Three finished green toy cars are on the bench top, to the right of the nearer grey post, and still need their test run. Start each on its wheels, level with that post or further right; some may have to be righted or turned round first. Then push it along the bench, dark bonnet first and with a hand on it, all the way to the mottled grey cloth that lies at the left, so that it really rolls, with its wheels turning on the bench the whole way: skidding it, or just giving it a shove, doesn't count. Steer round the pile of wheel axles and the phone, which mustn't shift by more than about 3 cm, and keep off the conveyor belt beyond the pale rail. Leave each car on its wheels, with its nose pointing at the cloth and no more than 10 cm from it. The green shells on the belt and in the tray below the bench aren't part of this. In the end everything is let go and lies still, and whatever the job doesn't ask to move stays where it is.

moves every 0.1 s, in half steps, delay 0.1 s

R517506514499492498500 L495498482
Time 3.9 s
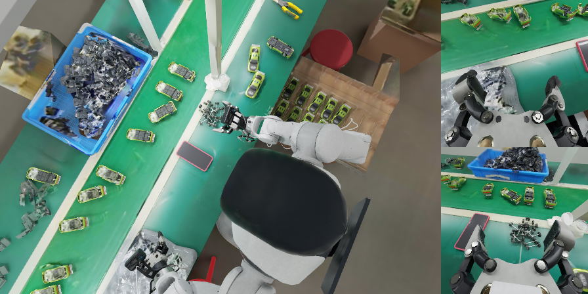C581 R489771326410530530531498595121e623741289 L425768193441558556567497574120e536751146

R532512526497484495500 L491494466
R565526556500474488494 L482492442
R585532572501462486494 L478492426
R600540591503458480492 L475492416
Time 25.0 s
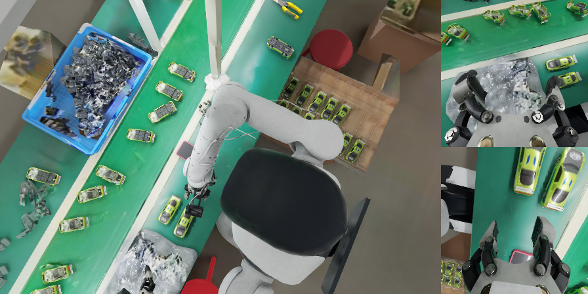C581 R472794239491590457402499519072e504675308 L415763163441558556567497574120e529741128

R567500627522478495500e537460551
R566498626522478499500
R570498624522478499500
R570498624522478499500
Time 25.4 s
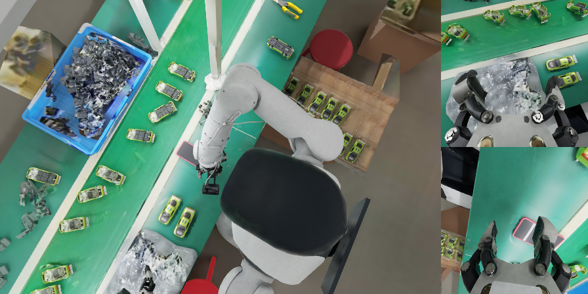C581 R486794265499596471400499501075e511666316 L415763163441558556567497574120e529741128

R568498625522478499500
R570500624522478502506e545472541
R570500624522480502506e550478546
R571498621522480502506
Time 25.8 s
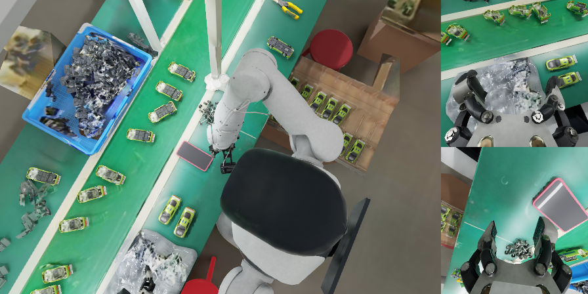C581 R500795291502599487402499483078e519659322 L415763163441558556567497574120e529741128

R570498624521480505500
R570498624522480506500
R572500625521480505500
R572500625521480505500e548490533
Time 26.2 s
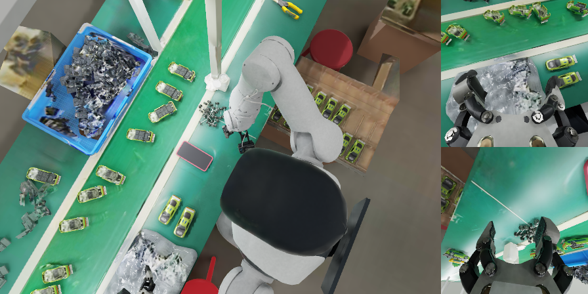C581 R514795316498600503406499466082e527654328 L415763163441558556567497574120e529741128

R574498624520480507500e550494537
R572500620519480510506
R574500624521480509506
R575500625518482508505
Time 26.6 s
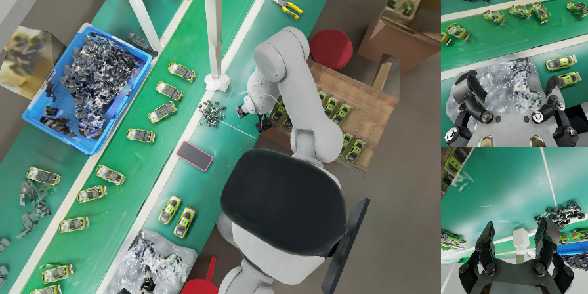C581 R527794342489598516414499449086e535654334 L415763163441558556567497574120e529741128

R578500626518482508500e539520538
R579500628519480510500e545528546
R577502624518480513500
R578502626518480513500
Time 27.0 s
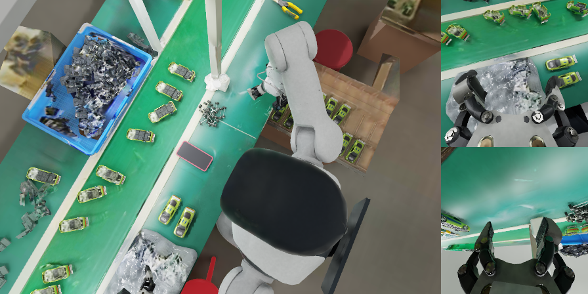C581 R541794367476594526424499435089e543658341 L415763163441558556567497574120e529741128

R580502625516480512500
R579502628516480512506
R578502626517480514506
R576500623515480515506e596562539
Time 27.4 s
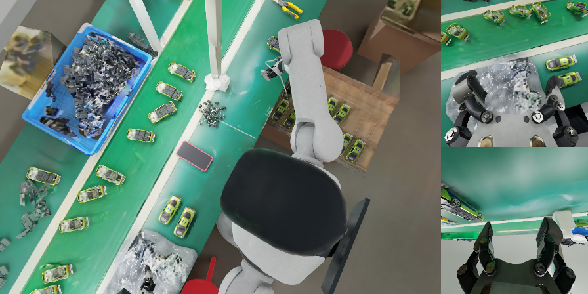C581 R555794392461587531436499423092e554669350 L415763163441558556567497574120e529741128

R575500621515480515500e608570530
R561498608513484516500
R550500587511486512500
R536500567507488510500
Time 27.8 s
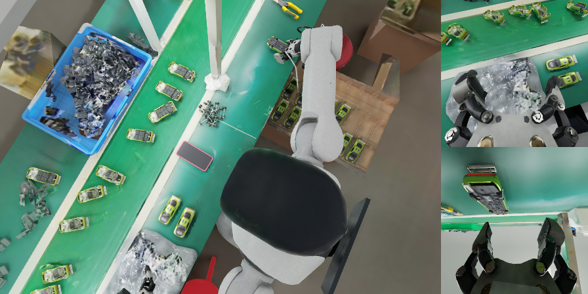C581 R568794414448579531448499415096e573682355 L415763163441558556567497574120e529741128

R530500554507492508500
R516500530505496504500
R506500511
hold
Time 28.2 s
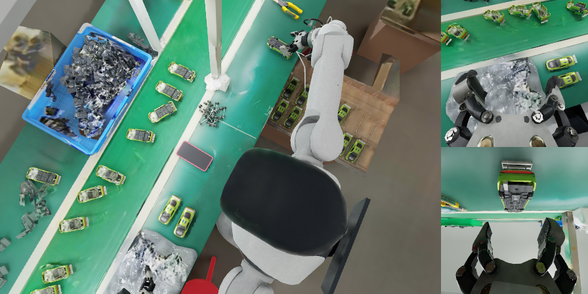C581 R573794423443576531453500412096e583690355 L415763163441558556567497574120e529741128

hold
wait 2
R500518500499502498500
R500534500498506496500
R498550501498508496494
